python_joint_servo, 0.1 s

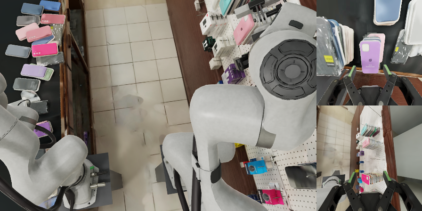R joints -8 -74 0 -127 -24 92 -25, 184 -385 957, 50 -48 -72, 3 -82 57, 91. L joints 41 48 -3 -138 -32 185 -28, 289 534 123, -2 -1 -100, 98 18 -3, 90. Camera -83 -30 1423, 31 -12 -94, -15 -99 8
right.servo_j([-0.144, -1.286, 0.001, -2.222, -0.414, 1.601, -0.435])
right.gripper.move(0.091)
left.servo_j([0.708, 0.837, -0.049, -2.402, -0.557, 3.232, -0.482])
left.gripper.move(0.090)

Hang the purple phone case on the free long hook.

right.servo_j([-0.159, -1.274, 0.007, -2.205, -0.427, 1.582, -0.451])
left.servo_j([0.729, 0.839, -0.065, -2.394, -0.553, 3.244, -0.476])
